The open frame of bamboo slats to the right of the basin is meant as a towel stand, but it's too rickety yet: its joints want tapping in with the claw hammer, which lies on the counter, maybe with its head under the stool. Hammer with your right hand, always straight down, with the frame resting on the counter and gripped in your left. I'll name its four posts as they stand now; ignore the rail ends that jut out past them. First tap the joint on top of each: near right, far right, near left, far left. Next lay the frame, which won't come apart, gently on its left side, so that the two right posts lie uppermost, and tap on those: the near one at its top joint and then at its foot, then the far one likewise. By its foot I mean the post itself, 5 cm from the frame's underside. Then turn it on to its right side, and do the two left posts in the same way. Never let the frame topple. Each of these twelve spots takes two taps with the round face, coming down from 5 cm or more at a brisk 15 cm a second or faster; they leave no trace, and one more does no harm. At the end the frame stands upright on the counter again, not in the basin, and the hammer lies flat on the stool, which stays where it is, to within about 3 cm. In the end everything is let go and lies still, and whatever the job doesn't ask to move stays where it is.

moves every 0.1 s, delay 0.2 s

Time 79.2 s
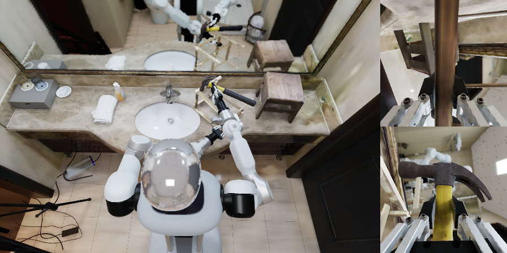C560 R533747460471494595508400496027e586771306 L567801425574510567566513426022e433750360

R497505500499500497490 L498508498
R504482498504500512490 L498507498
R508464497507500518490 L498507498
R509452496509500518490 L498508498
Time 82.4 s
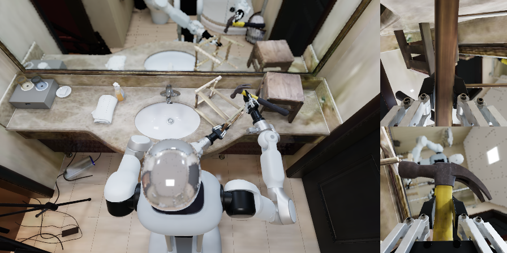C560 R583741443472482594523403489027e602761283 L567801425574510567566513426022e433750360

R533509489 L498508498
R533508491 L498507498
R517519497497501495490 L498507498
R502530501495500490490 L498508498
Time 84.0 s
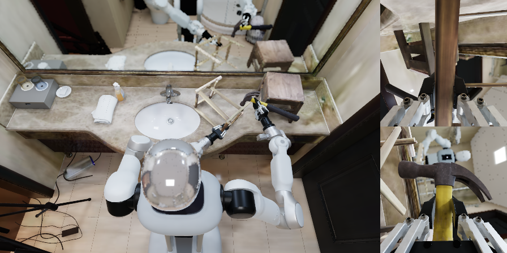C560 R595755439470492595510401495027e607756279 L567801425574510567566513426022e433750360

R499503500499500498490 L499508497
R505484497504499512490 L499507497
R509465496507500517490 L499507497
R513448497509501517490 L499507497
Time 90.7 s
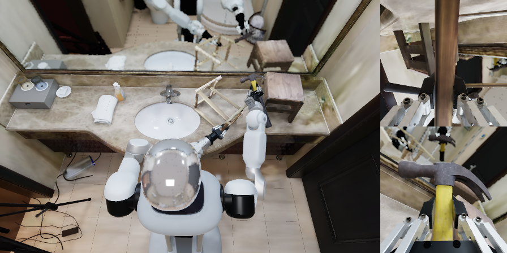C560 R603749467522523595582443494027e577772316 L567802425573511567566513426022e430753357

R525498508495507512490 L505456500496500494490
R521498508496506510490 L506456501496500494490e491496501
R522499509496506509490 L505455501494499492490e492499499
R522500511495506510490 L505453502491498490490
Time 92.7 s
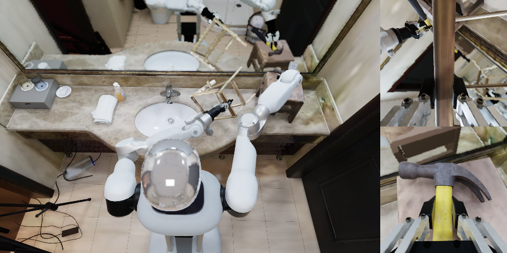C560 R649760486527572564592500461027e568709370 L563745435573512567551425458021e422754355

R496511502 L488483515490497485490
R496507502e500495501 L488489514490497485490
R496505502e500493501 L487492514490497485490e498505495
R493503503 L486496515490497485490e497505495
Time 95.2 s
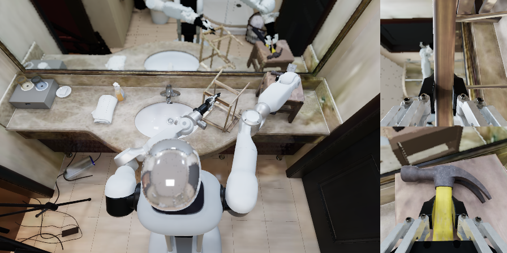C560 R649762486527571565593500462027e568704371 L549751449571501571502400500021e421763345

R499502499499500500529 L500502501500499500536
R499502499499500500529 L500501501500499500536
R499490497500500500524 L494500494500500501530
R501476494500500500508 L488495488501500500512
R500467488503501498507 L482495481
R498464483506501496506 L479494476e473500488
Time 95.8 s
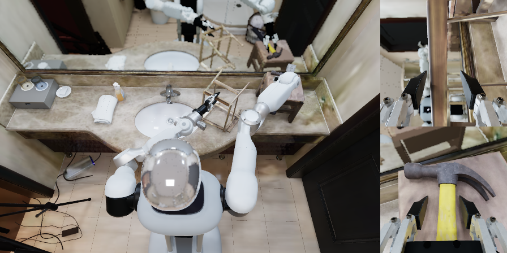C560 R647760485525573564593501463054e564703372 L546753447570503571503400501055e418763344

R499477486504501497500e470485506 L486494484e481498493
R500482482506502497510e469486504 L487493483501501499508
R495480479511501497509 L481494477501501499508
R492483473511501495515 L476495475501500500521
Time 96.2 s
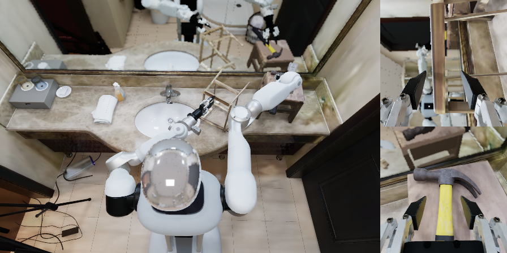C560 R645750480528566570593500463062e552696374 L539753439571502571503400500058e408763338

R494486469511502495511 L477491474501500499517
R484480475515502500516 L477491475501500499526
R482481479514501501512e497445487 L479492477501500499518
R491491483508501500507 L486491485501500499511
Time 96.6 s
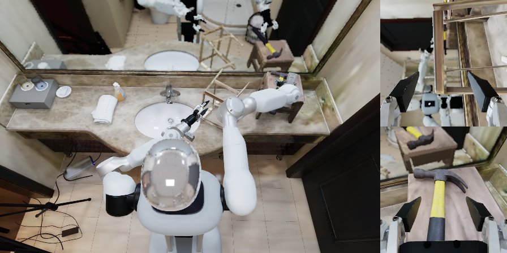C560 R641743468533549581593498463082e543677372 L528753428571503571504400501087e398762331

R495494484506501499512 L491492490501500499512
R494493485507500498510 L492493492501500499510
R495495485506501498507 L492494493501500499507
R496496487504501499500 L494493495
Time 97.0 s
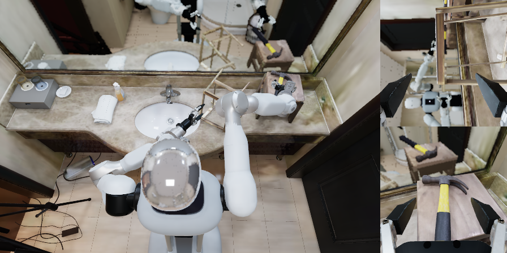C560 R639740463534540585593500463095e542667370 L524753424571503571503400501101e392761327

R497496491503500500500 L496494497
R499496493503500499506 L498494499
R499497493503501499506 L498494501
R498497492502501499500 L499494501
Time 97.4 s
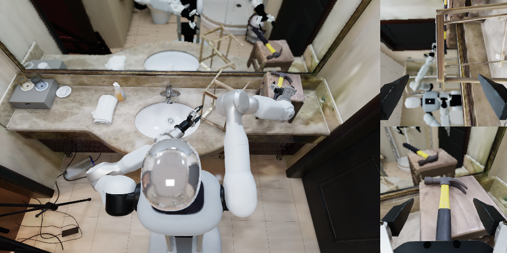C560 R637739460535535587593500463098e542664369 L523753422571503570503400501102e390761325

R498496493503500499500 L499494501
R498496493503500499500 L499494501
R500499494 L499494501
R501499497 L500496501
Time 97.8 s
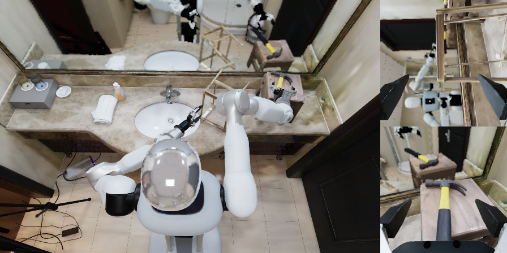C560 R636738457535531588593500463102e542663368 L523752422571502571503400500102e390761325

R500498499 L500498500
hold
hold
hold
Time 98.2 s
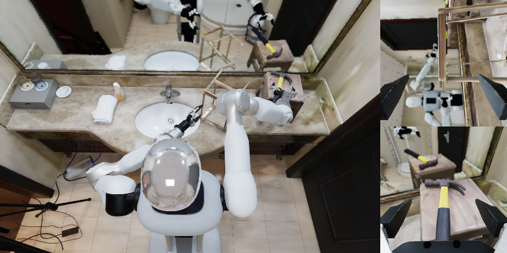C560 R637737457536530588593501462102e542662368 L523751422571502571502400500102e390761325

hold
hold
hold
hold
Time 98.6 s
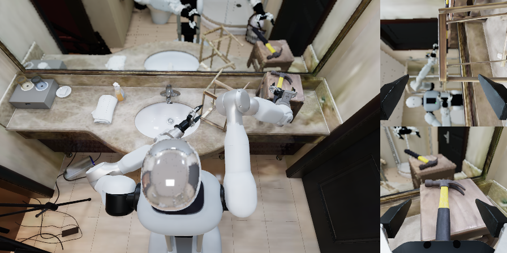C560 R636737457536530588593501462102e542662368 L523751422571502571502400500102e390761325

hold
hold
hold
hold
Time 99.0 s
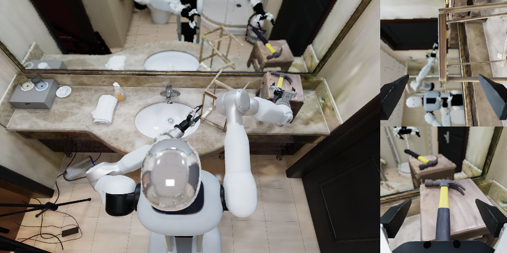C560 R636737457536530588593501462102e542662368 L523751422571502571502400500102e390761325

hold
hold
hold
hold
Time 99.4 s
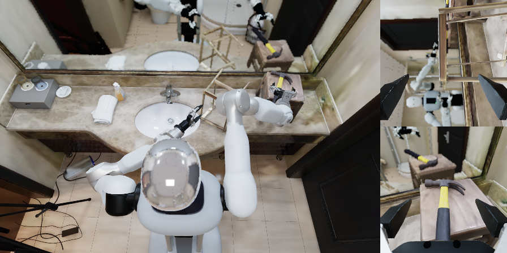C560 R636737457536530588593501462102e542662368 L523751422571502571502400500102e390761325

done
